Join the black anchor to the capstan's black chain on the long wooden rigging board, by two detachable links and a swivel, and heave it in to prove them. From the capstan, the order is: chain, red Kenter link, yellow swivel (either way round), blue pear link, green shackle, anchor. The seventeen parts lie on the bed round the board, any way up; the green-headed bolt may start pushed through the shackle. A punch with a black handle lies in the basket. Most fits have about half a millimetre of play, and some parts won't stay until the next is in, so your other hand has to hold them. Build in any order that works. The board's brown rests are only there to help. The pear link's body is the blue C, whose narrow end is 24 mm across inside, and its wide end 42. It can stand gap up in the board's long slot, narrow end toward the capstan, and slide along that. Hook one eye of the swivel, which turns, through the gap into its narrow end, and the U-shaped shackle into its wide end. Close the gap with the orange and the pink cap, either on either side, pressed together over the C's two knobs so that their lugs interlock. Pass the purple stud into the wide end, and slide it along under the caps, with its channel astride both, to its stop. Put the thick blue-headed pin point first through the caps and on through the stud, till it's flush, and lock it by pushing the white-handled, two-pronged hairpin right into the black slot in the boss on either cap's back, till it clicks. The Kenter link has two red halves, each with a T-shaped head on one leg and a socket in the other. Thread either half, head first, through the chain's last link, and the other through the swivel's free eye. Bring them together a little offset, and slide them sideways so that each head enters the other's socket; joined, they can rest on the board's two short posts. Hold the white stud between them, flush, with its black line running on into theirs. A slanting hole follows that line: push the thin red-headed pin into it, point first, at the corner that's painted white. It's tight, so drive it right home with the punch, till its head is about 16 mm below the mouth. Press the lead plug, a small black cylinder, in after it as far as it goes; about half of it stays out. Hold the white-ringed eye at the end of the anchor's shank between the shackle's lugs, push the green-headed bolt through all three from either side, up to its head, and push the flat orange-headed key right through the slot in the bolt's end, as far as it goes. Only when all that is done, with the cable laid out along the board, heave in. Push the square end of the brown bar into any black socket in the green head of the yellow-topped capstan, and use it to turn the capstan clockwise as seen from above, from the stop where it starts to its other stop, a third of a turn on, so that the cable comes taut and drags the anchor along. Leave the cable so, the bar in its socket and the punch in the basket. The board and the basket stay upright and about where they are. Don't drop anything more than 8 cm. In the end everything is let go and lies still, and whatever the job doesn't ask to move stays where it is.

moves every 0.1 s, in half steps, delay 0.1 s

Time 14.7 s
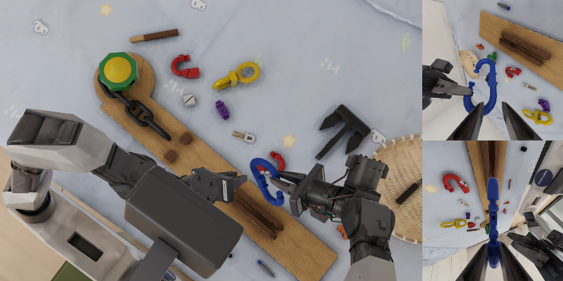C579 R532740277425554539439468428016 L514742278573562528431569524028

R498506494514480482490 L468504524483480500500
R498510494518476477490 L460504527478474501500
R499516491520468470490 L452506535473468500500
R498518487522462466490 L445504540469462498500
R496518488524456465490 L435506547464454499500
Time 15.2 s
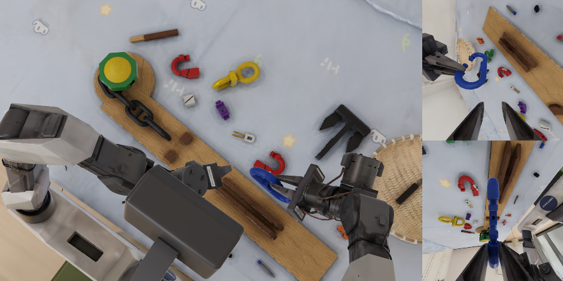C579 R532744274431566531455495411016 L504744284565569531430570489028

R497518485526450464490 L431506548463450497500
R497520485524446465490 L429506549463448497500
R497520485522446466490 L431506548465448496500
R495520486522444469490 L432504550466446495500
R497520485520442470490 L432506550466446495500
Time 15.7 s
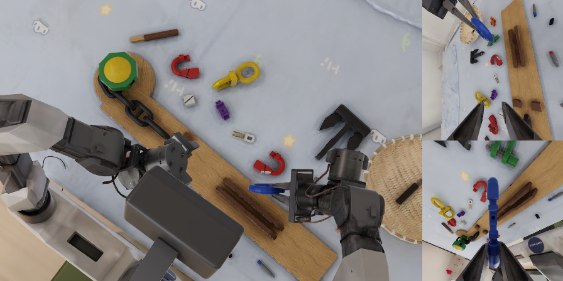C579 R532749270444581517507524403016 L487746295551579533451559436028

R498520487517442473490 L431506548466444495500
R496520488517440473490 L431506548469442495500
R496520488516438474490 L433506547471442494500
R494520485512436476490 L435508547471442494500
R497522485511436477490 L435506547472442493500
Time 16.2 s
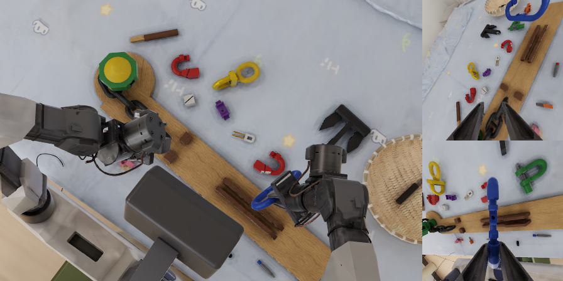C579 R532755266462592503564529429016 L470749305539587531496535406028

R495522484510436480490 L433506547475440493500
R495520484509436481490 L434506546475438493500
R497520482506434481490 L434508546475438493500
R496522481501432482490 L440506544478442494500
R496522481500434483490 L443504541481446494500
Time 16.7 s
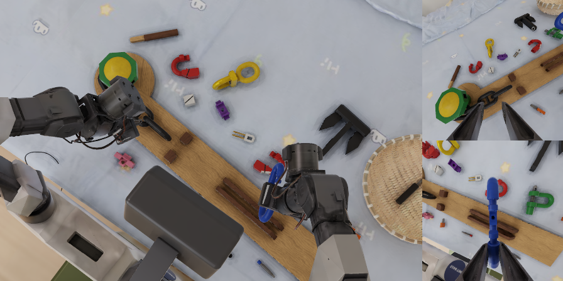C579 R532759262481598493597517482016 L455751315529592527547511412028

R495524484500434483490 L454502536486454495500
R497522485498432484490 L461502531488458497500
R495522484497432485490 L469504522490468497500
R495522484495432486490 L475504520493476498500
R495520484493438488490 L487502512496488498500
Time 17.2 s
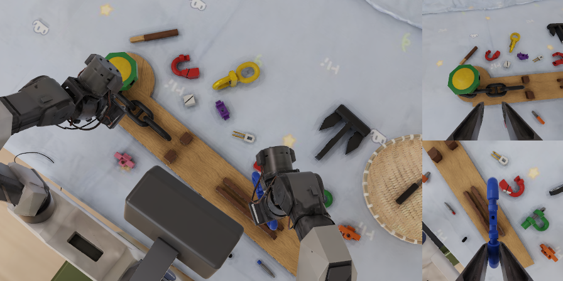C579 R533765258502599487590503543016 L446752321524594525573499431028

R497518485493442488490 L495500506
R498518487493450490490
R498518487493458490490
R500528493495476494490
R498536494496490498490
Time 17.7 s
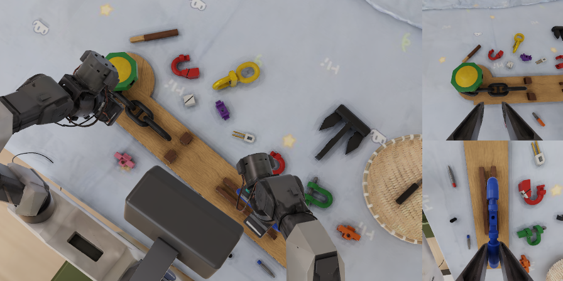C579 R532769255516598487567499574016 L445752322524594525574499433028

R502526496
R505512496
R504504499
hold
hold
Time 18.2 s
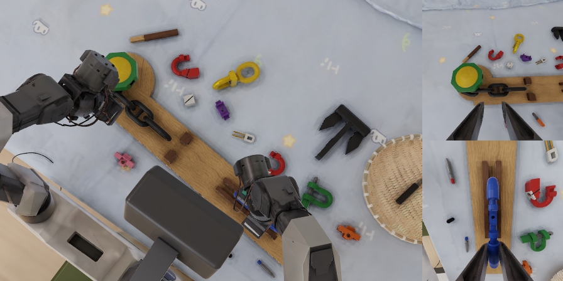C579 R532773255516598485566500576016 L446752322524594525574499433028

hold
hold
hold
R497498500
R496498498
R497498500
R497498500
R496498501
R496498501
R496498501
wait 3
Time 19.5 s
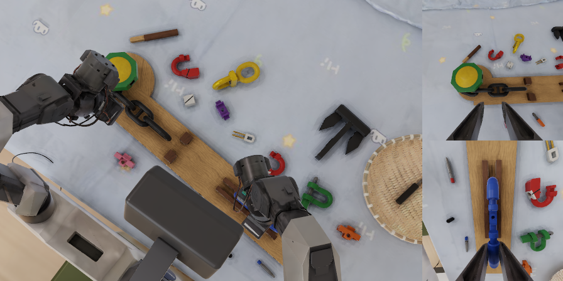C579 R532773255517597485565500576016 L446752322524594525574499433028

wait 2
R500506500
R502512499
R502516499
R503512498
R503514498500500497490
R503518498
R503518498
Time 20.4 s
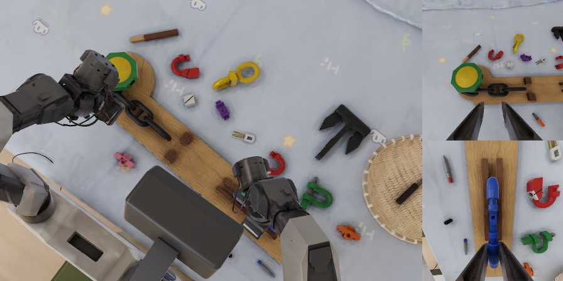C579 R532775255518598487565499576016 L446752322524594525574499433028

R503518498
R503518498
R505518496
R504512499
R506506498
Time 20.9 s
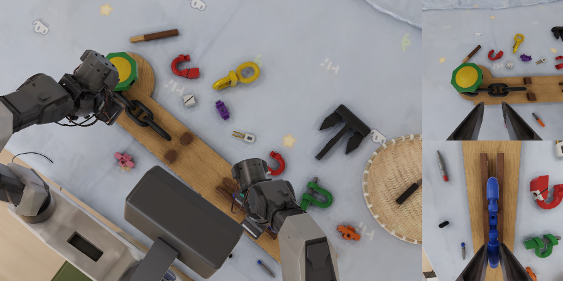C579 R532778254518598487566498576016 L446752322524594525574499433028

R504504499
R504504499
R503504500
R503502498
R502502499
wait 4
R502502499499502498514
R502502499499502498514
R500500500500500500511
R497498502
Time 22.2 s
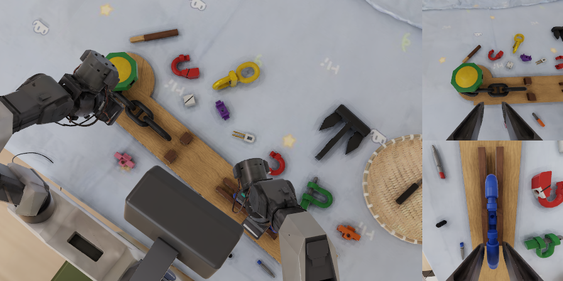C579 R533779254518597486566499575029 L446752322524594525574499433028

R498496501
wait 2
R495486504
R492472506
R489460513
R489456513
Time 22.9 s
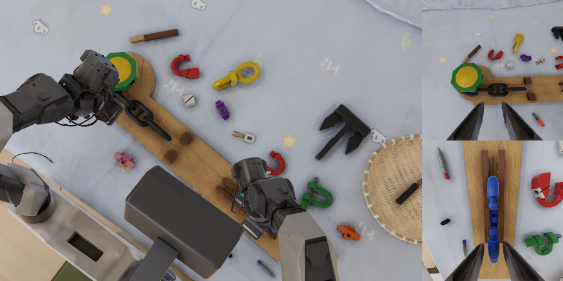C579 R532775254518597485565500576029 L446752322524594525574499433028

R491462511
R493466510
R495480506
R498492504
hold
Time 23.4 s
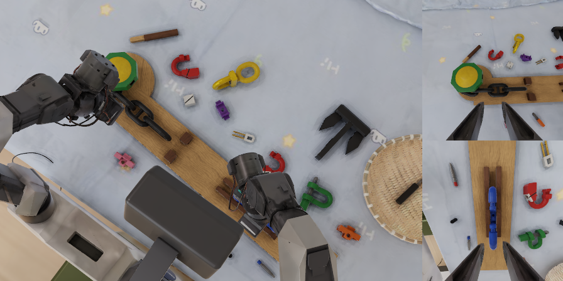C579 R530770256518597485565499576029 L446752322524594525574499433028

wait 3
R508494497506510501500 L516506505502504499500
R515490494508518501500 L534512512502508499500
R528480487512528503500 L557520520502512496500
R534474485515536504500 L572528524502516496500
R542466479519544506500 L593538529502520496500
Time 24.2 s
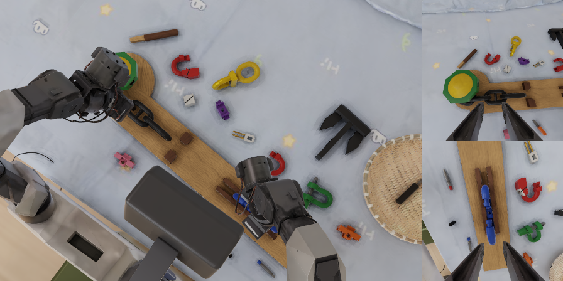C579 R534767254515598490578494562029 L455755326528593525570498428028

R546462479523548508500 L606546534504522495500
R556454474526556506500 L619552537505524494506
R558448475529560506500 L622556538504526495506
R560446474532560506500 L620556536502526493505
R563446471534560505500 L615554535502524493500
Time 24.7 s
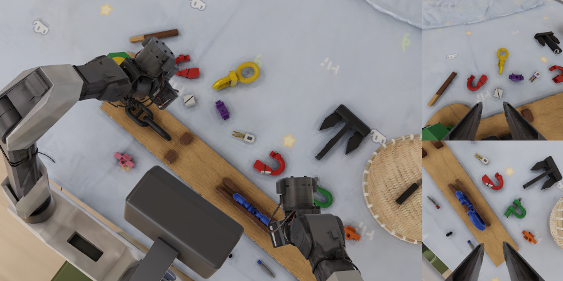C579 R547757249509599507598491515029 L483764336539589523553498415034

R558450470532556506500 L597550528504520495500
R554452473531552505500 L585544525502516496500
R547460476527544503500 L565534517500512497500
R539466479522536503500 L549526513502510499500
R530474483518528504500 L525516504500506500500
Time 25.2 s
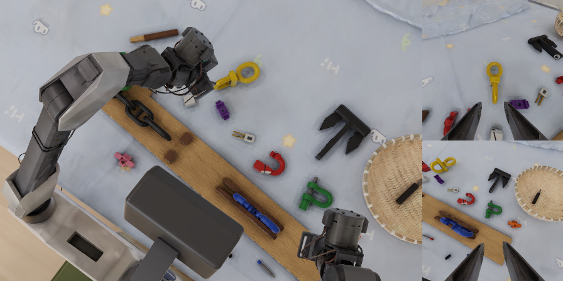C579 R559747244511596526596497471029 L502772343546587520541499409035

R525478487514522502500 L509508499
R514488492507512500500
R506496495
hold
hold
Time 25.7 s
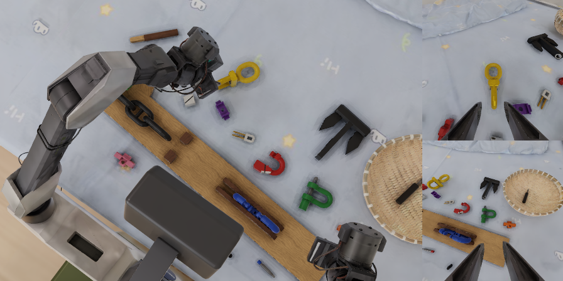C579 R562744242513594531593499462029 L503773343546587519541498409035

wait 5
L506514501
L510528503
L512540503503500500500
L515544504
L514546502
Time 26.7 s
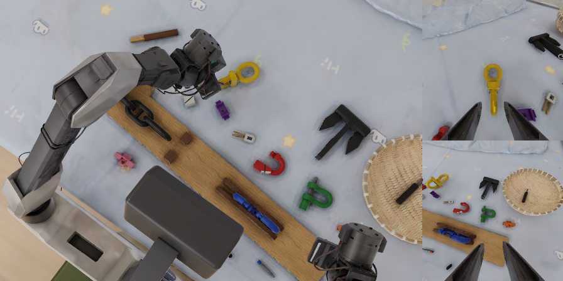C579 R562744242514594531592499462029 L506778343547586520540499408035

L515550504
L516544508
L516538508
L509522506
L504510502
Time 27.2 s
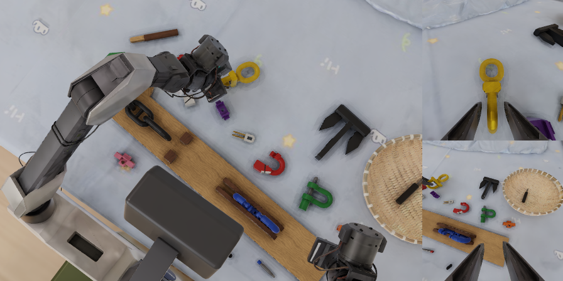C579 R562744242514594531592499462029 L509787344546587519540499408035

L501502502502500499465
L501500502502500499465
L500500503500498500480
L498502501500498500487
L498500501500500500487
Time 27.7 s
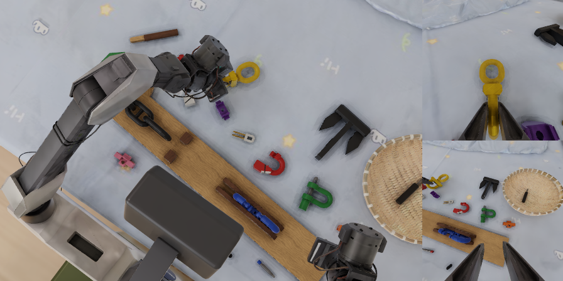C579 R562744242514594531592499462029 L509787344547586520540499408014

L498502501500500500487
L500488500
L499476498
L498462501
L505448504
L510442507504498495490
L510446507504498495490
L509464506
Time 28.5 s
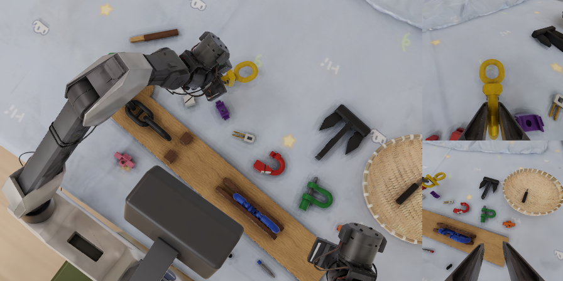C579 R562744242514594531592499462029 L508780343544588518540499408014

L509478506
L505486504
L505488504
L505488504
L505490504
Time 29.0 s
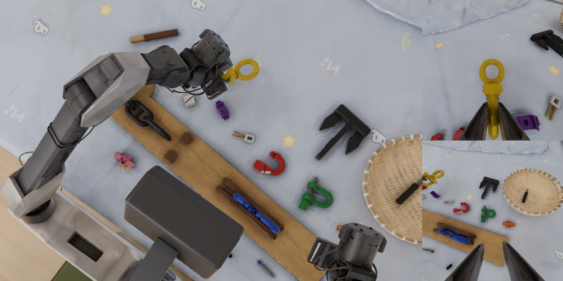C579 R562744242514594531592499462029 L508779344545587519540499408014

L505492504
L504496502
hold
hold
hold
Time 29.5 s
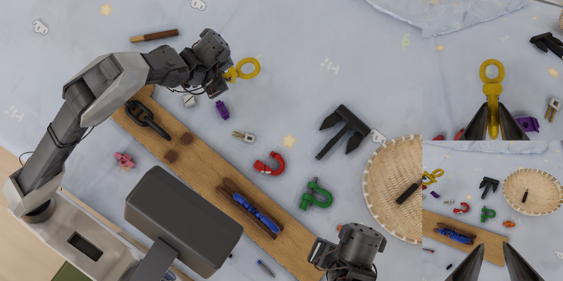C579 R562744242514594531592499462029 L509778344546587520540499409014

hold
R489500518505504506500 L501492487496498495490
R479500535510506510500 L503484473490498490490
R464502556514510519509 L507474455485498486490
R455504570518514524509 L508466447483494483490
R442506590520514530514 L509454431477494479490
R431508602521516539510 L511446420472494478490
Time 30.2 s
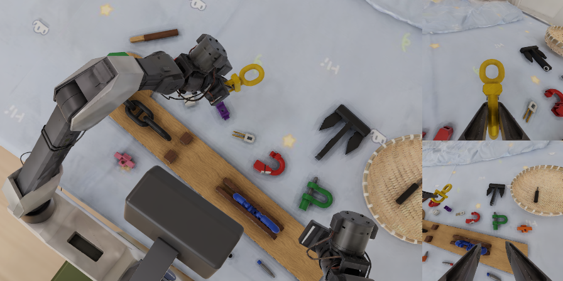C579 R553744256501590544584523451042 L511771334556582511545481413014

R425508611520518545514 L513438409467494475490
R422512614517516547510 L515434402463494473490
R422514614513512548514 L513436406463496477490
R426516609510510547510 L511440413467498482490
R435516594505508541511 L509452427471500487490
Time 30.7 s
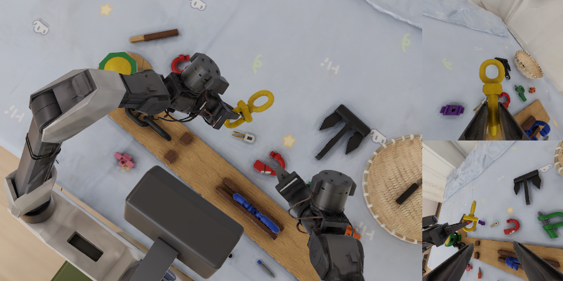C579 R535744283473575561556563447064 L515756311572569491544446428014

R445516580503506535507 L508458437473502487490
R456512562502504526506 L505470452481502491490
R465512548501500519500 L504476462485502493490
R479508525500498510500 L501490477490502497490
R490506510 L500498490
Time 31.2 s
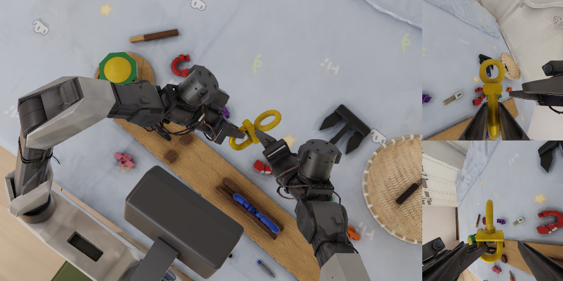C579 R527746297460566563540575447073 L517748301576561480539432438014

R494502505 L498502497
R495498504 L498504497
R494500502 L498504497
R496500501 L499504498
hold
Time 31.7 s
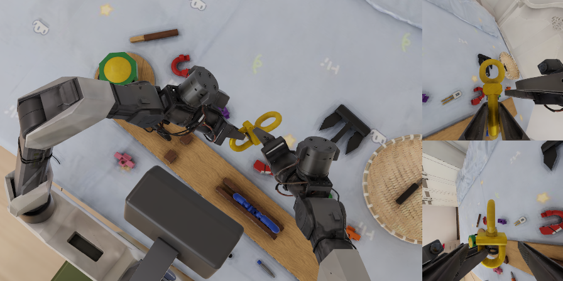C579 R526746297460566563540575447073 L517748301576561480539431438014

hold
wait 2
R493508508500502500500
R486514515
R484520519499502498500
R487520517
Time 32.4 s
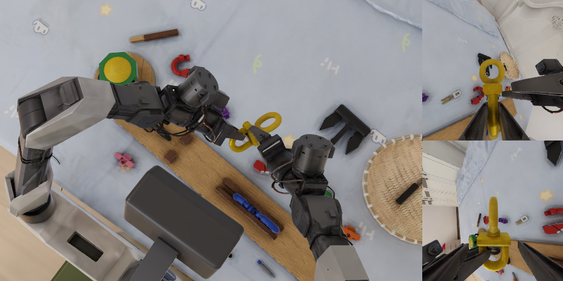C579 R524747299460567563539575446073 L517749300576561479539431438014

R491516514
R494512509
R497510510
R497510510
R495510511
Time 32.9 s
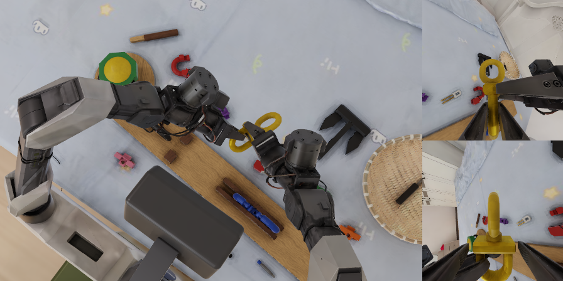C579 R522750302460567563539574446073 L517749300576561479539431438014

R495512511
R498508507
R501504504
hold
hold
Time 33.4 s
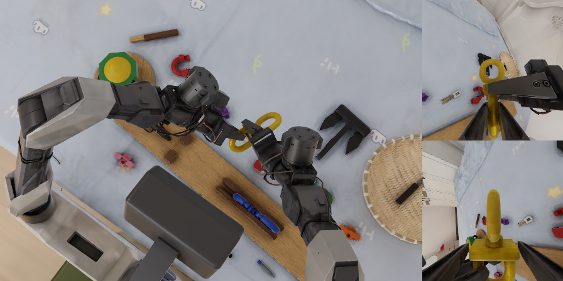C579 R521751303460567563539575446073 L517749300576561479539431438014

hold
hold
R502500499500502500460
R500500500500500500460
R500500500500500500460
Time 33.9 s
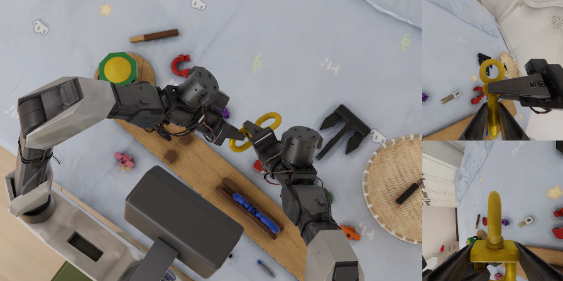C579 R521752303461567563539574445056 L517749301576561480539431438014

R500500500500500500460
R499500498500500500460
R499500498500500500460
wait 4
L499500498500500500514
L499500498500500500514
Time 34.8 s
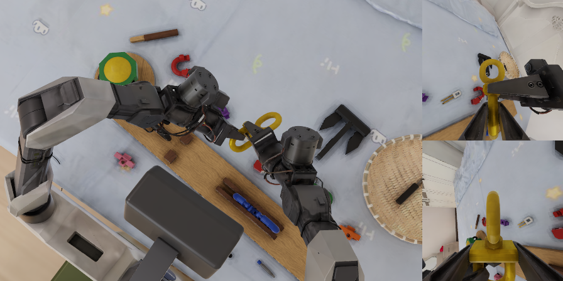C579 R521752303461567563539574445056 L517749301576561480538431438016

L500500500500498500511
hold
hold
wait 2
L488492504
L476484508
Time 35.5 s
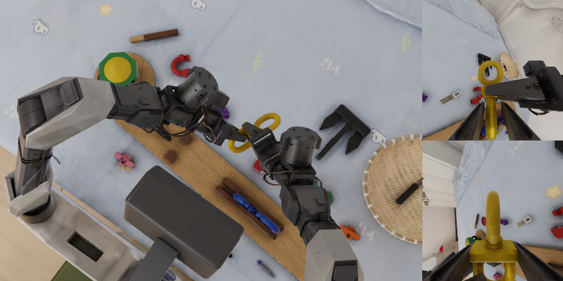C579 R521752303461567563539574445056 L516748300577561479538431439026

L464472512
L458466513
L462466513
L469470512
L483484507
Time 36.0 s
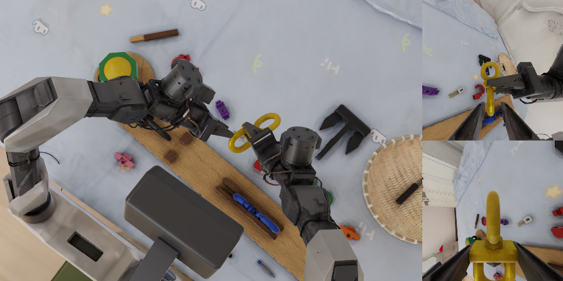C579 R521752303461567563539574445056 L508741302577561479538431439026

L494496505
hold
hold
R501500492504492495490 L484506505506498505500
R501502484507484490490 L470508510509496509500
R500504476509478486490 L452506515511494512500
